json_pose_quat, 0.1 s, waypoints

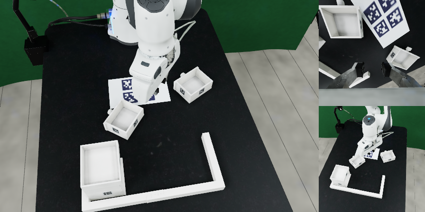R 369 39 148, 2 4 -100, -77 64 1, 35. Camera 853 -56 776, -54 11 -83, 19 98 0
{"arm": {"position": [0.369, 0.039, 0.148], "rotation": [0.018, -0.423, 0.906, 0.012], "gripper": 0.035}}

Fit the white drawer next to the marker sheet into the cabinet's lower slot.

{"arm": {"position": [0.319, 0.095, 0.108], "rotation": [0.029, -0.305, 0.952, 0.007]}}
